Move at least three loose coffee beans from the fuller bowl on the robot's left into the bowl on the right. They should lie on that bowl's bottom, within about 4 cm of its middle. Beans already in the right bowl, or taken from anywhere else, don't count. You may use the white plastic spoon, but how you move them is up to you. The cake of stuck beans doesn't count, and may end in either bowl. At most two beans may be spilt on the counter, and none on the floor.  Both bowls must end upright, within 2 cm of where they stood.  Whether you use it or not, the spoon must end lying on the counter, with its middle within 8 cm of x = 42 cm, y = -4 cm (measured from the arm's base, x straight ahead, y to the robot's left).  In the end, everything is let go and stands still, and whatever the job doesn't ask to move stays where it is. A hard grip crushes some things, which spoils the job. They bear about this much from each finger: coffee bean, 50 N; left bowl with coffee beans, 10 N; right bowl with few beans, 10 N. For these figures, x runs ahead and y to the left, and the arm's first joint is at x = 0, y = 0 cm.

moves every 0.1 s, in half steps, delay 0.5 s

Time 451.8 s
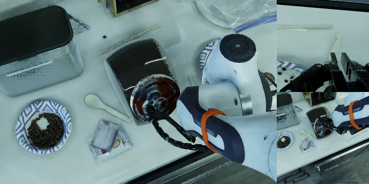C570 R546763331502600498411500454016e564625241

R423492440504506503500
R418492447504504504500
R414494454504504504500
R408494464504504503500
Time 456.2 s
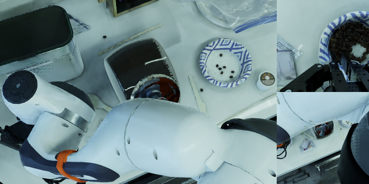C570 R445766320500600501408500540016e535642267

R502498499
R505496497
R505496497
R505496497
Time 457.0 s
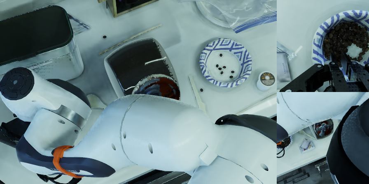C570 R443768321500600500409500541016e533644269

R504496498
R503508496
R504520494
R504528494
R502534495
R498536496499502503500
R495536498
R493534499
R491534500
R489530501
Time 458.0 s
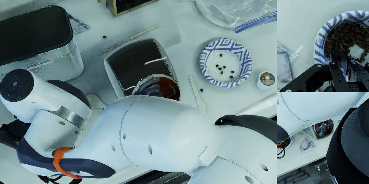C570 R444769320501600500409501541016e533644269

R489528501
R489524501
R490520503
R490518503
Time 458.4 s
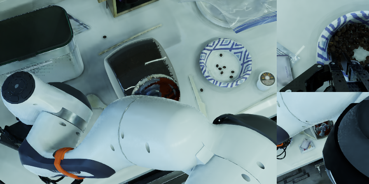C570 R444771320502600500409502542016e533645270

R490516503
R489516501
R489516501
R491516500
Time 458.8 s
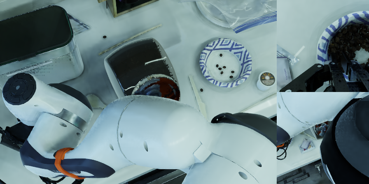C570 R444773320502600500409502542016e532646270

R496512500
R498506501
hold
hold
hold
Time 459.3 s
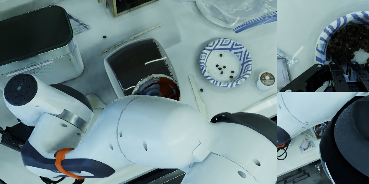C570 R443774320500600500409500542016e532646271

hold
hold
hold
hold
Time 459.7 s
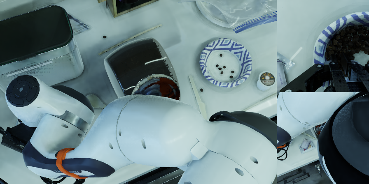C570 R443775320500600500409500542016e532647271

hold
hold
hold
R500496500500500500484
R500496500500500500484
R500496500500500500488
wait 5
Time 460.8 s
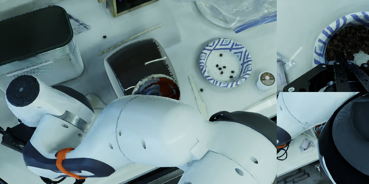C570 R443775320500600500409500542004e532647271

hold
R502486499
R502474499
R513452495499494498496
R526434489499488498496
R552436478496478497496
R576442468495472498496
R598460464495466498496
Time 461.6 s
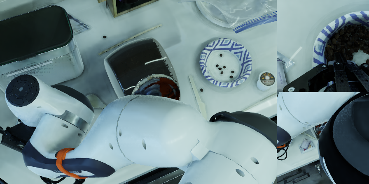C570 R443774321499600501409499542004e532646270

R610474460495464498496
R611486458496460500496
R606492458496458502496
R605496459499456503496
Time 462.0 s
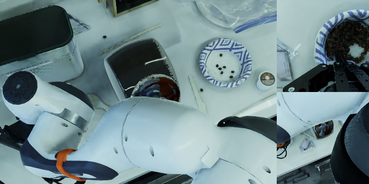C570 R446766321500600502407499536004e536641266

R603496459499454503496
R602496462500454504496
R601494465500452504496
R602494467500452504496
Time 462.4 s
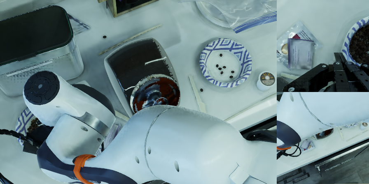C570 R461763316502600500402502520004e543634259

R601492469502454504496
R600492472502456504496
R602492476504456504496
R602492480504460504496
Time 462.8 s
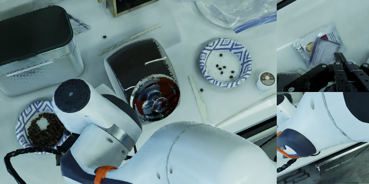C570 R475763312502600499400502499004e549630251

R605494485504462504496
R606494492504466503496
R604494497504468503496
R601494505504476503496
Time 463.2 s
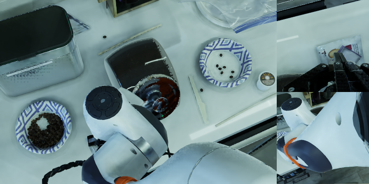C570 R489763307502600498402501478004e553626241

R598494511503482505496
R596494521503488505496
R593494529503492505496
R590496540504494504496
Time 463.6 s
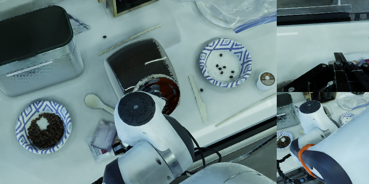C570 R504763305502600499407501463004e557624231

R585496549504494503496
R581498558504494503496
R578500566503492501496
R574500575503492501496
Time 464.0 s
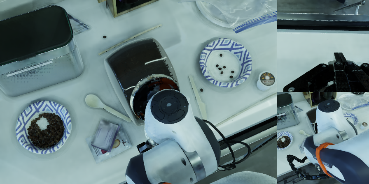C570 R519763307502600499409501458004e560624226

R569502584501492502496
R562504592501492502496
R559508596498492501496
R557512599498492501496
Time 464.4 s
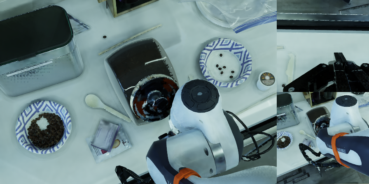C570 R531762313501600499409500459004e562624226

R556514602498492501496
R554514603497492499496
R552514604497492499496
R550514604496492500496
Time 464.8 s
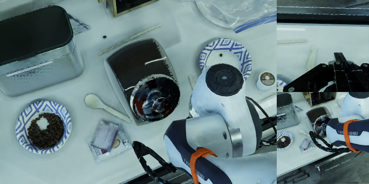C570 R541760323500600501409500458004e563624231

R550514603496492500496
R550514604496494500496
R550514604496494500496
R548520604495492498496
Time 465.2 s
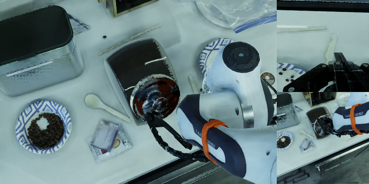C570 R549761335500600502409501458004e564625240

R548524604495492498496
R534524577495492498496
R531536570494492501496
R526542561494492501496
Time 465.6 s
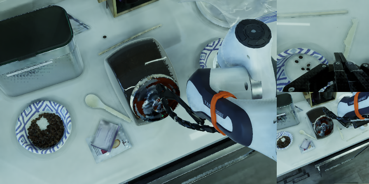C570 R556761348500600503409501459004e565627250

R525542559496492500496
R520546548496492500496
R517546538496492500496
R513544529497492499496
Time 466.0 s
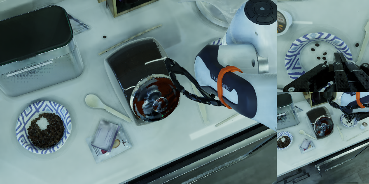C570 R561762359500600502409501458004e566631259

R511540526497492499496
R510532524500494500496
R509530522500494500496
R508530521502494499496
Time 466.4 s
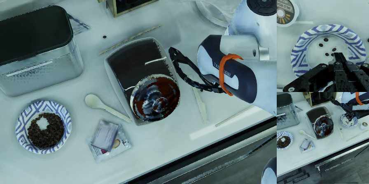C570 R563767365500600501409500458004e567634266

R508532521503494501496
R507530519503494501496
R507526519503494501496
R508520516502494499496
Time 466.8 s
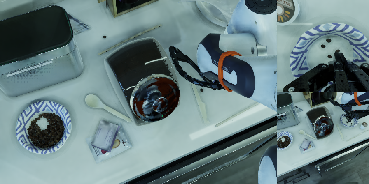C570 R564770365500600499409500458004e567636269

R508516516502494499496
R508514516502494499496
R506514517503494501496
R505514515
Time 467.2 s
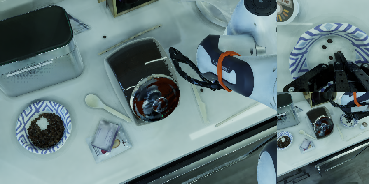C570 R564773366500600499409500458004e567637271

R505510511
R502506508
R497500504
R496498500
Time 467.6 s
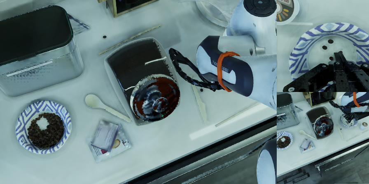C570 R564773366500600500410500457004e568637272

R495496498
R496496497
R498498496
R500498496
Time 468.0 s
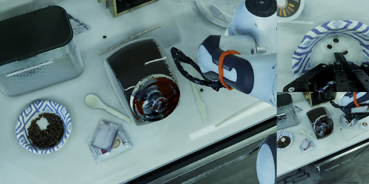C570 R565775368500600500410500455004e568638273

R501498497
R500498496
R498498496
R498498496
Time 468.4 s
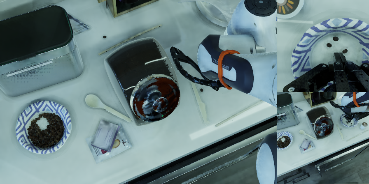C570 R565775368500600501411500455004e568639274

R498498496
R498498496
R500498496
R500498496498500501514
R500498496498500501512
R500476496498500501510
R499456494
R490438476
R482426455
R472436431
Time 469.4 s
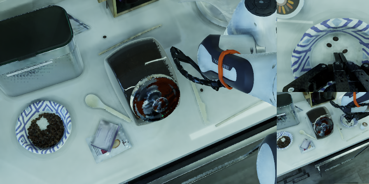C570 R565775368500600501411500455014e568638273

R464450411
R459468397
R457480392
R453488394
